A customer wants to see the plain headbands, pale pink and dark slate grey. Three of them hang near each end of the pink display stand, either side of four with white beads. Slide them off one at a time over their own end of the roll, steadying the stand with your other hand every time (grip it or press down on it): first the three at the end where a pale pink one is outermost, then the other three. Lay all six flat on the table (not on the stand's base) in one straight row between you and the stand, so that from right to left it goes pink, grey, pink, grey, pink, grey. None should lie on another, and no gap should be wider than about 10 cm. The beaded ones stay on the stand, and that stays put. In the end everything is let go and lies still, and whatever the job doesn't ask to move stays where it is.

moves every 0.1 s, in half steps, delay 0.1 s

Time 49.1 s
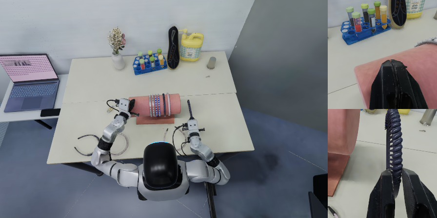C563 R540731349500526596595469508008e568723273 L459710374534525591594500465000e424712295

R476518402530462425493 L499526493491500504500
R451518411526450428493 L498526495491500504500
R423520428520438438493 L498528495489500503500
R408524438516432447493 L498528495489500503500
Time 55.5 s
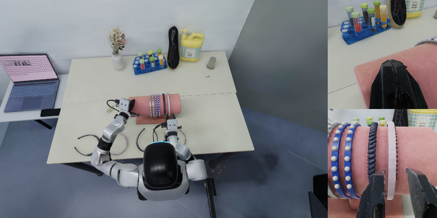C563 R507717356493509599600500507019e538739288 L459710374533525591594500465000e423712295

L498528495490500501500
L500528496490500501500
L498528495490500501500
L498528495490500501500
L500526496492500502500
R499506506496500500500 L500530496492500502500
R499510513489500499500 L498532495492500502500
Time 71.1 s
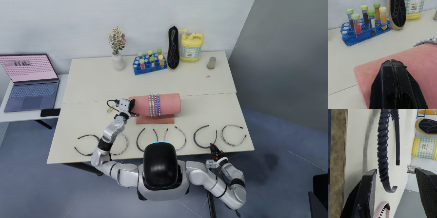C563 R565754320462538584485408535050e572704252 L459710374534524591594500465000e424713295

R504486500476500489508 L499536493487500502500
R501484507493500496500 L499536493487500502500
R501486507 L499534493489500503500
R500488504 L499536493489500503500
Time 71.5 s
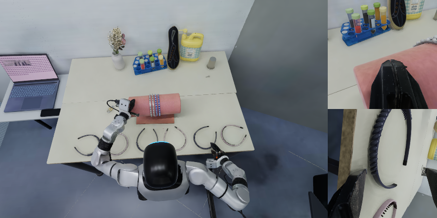C563 R566754319465549580481413545058e573700251 L459710374534524591594500465000e424713295

R500490504 L498536495486500504500
R501490503 L498536495486500504500
R499492502 L499536493486500504500
R500496500 L499534493489500503500
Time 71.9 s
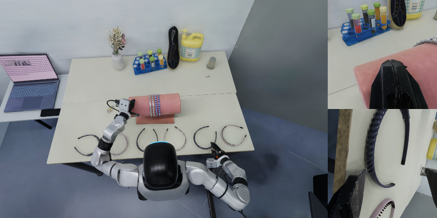C563 R566753319464549580480413545058e573700251 L459710374534524591594500465000e424713295

L499536493487502502500
L498536495487500502500
L498536495487500502500
L498536495489500503500
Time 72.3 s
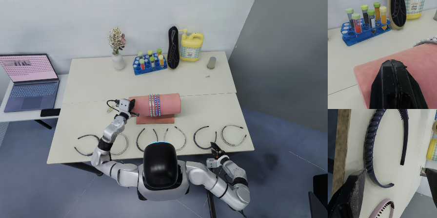C563 R566753319464549580480413545058e573699251 L459710374534524591594500465000e424713295

L499534493489500503500
R504498489 L499524493489500503500
R511494476 L499512493487500502500
R509474475501506519500 L487494474493512501500
R505452482502512538500 L474474456501524498500
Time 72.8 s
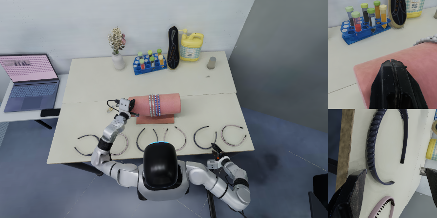C563 R567751316463548580483412545058e573698251 L459710373535527589593499463000e422712291

R489448503499518564500 L455482428513546493500
R479456518497518580500 L454492409522566489500
R472468526489514590525 L445502392526576489540
R472476521484508592525 L435496389529576489540
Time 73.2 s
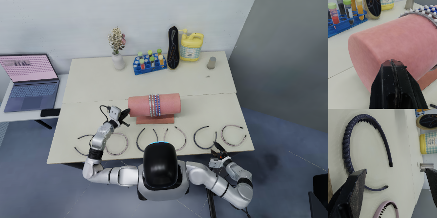C563 R564743319453531583523414545068e575697257 L450716357564523573576493435010e418710279

R473474520475500591514 L435488382527570492540
R475470520470492588500 L430496379519560494540
R479460521460480581500 L437494390512542500539
R483452518452474574500 L444488403508528502524
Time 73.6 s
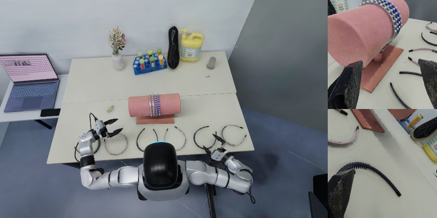C563 R556736326433513573556444561082e579699270 L439716337588512546547496412074e417709272

R494438519445466559500 L461484430504516505508
R494420527439454553500 L474476456508510502500
R494408527436446542500 L490484481508504498500
R490394526446446536500 L496486495511502497500
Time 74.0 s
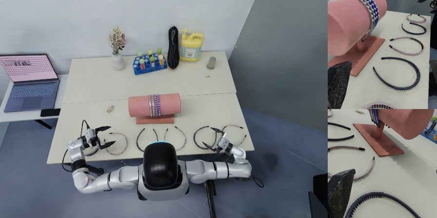C563 R555725330415514550548482586082e580693280 L434715326591516539540496408081e415700269

R491420520467458518500 L497490501510500499500
R497446514477472508500 L496492503506500501500
R501472507490484501500 L496490503
R501478507500492496500 L496492503
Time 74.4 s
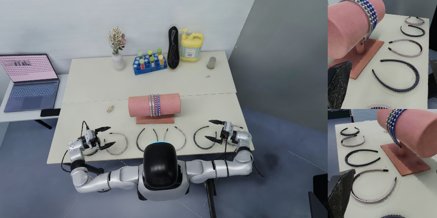C563 R554716332406512531532504595082e579688282 L434715326591514539540497408081e415697269

R500480509507494495500 L497492501
R500492504503498495500
R501496503
R501496503
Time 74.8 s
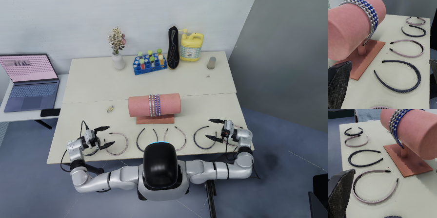C563 R554714333405513529530502595082e580690281 L434714326591514540540499408081e415697269

R501496503
hold
hold
hold
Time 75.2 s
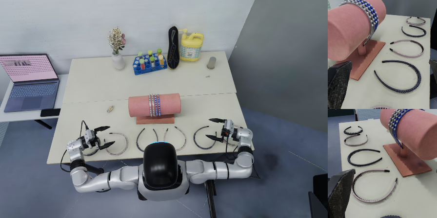C563 R554713333405513529530500595082e580690281 L434714326591514540540499408081e415696269

hold
hold
hold
hold
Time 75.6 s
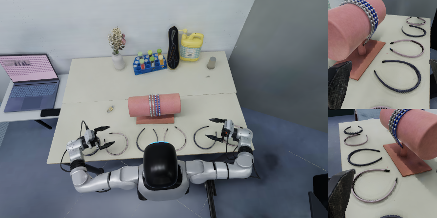C563 R554713333405514529530501595082e580690281 L434714326591514540540499408081e415696269

hold
hold
hold
hold
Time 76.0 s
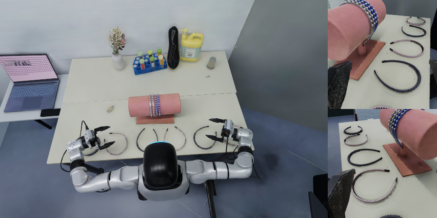C563 R554713333405513530530501595082e580690281 L434714326591514540540499408081e415696269

hold
hold
hold
hold
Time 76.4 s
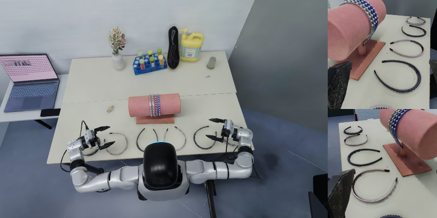C563 R554713333405513530530501595082e580690281 L434714326591514540540499408081e415696269

done
